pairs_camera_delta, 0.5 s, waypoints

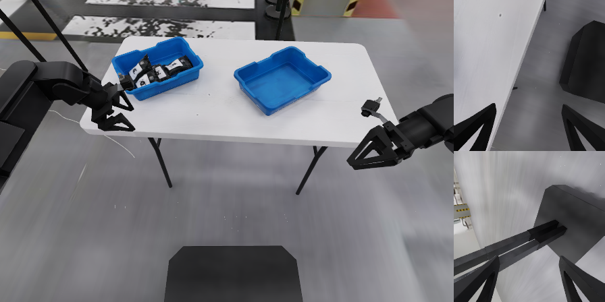R 284 26 443, -72 54 44, 61 19 77, 67. L -282 -96 587, 43 35 84, 27 83 -48, 76. Base. Camera 600, 0 -50 -87

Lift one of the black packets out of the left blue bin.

R: position x=+0 y=+0 z=+0 rotation rx=-0.1 ry=+0.0 rz=-0.1 grip=+1 | L: position x=+0 y=+0 z=+0 grip=+2 | base forward=+25 left=-5 turn_left=+0.9
